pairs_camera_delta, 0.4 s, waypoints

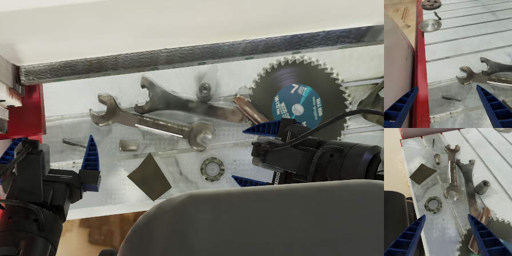R 92 47 831, -68 -9 73, 24 -96 10, 74. L -221 23 809, 5 -72 69, 100 7 0, 102. Camera 903, 0 -15 -99

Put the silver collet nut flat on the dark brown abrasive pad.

R: position x=-26 y=+26 z=+7 rotation rx=-3.4 ry=+2.8 rz=-13.9 grip=-6
